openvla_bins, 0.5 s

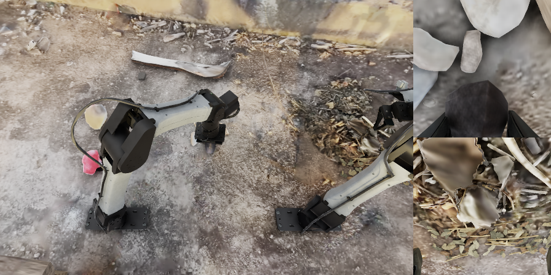R 596 -32 658, 2 47 88, 100 7 -6, 98. L 14 17 782, 2 45 89, 99 10 -7, 44. Camera 733, -2 -46 -89

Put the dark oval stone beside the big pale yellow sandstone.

73 125 136 127 123 118 238 102 106 101 127 127 127 96
